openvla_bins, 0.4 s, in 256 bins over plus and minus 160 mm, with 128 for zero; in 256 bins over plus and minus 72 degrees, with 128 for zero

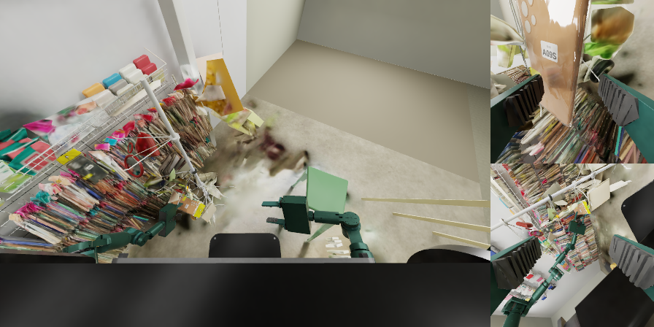R 94 205 702, -88 6 48, 27 88 39, 80. L -404 284 1028, 17 -19 97, -16 96 22, 65. Base. Camera 1590, 0 -51 -86

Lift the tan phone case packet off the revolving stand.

128 128 128 128 128 128 255 130 123 133 128 128 128 206 128 128 128
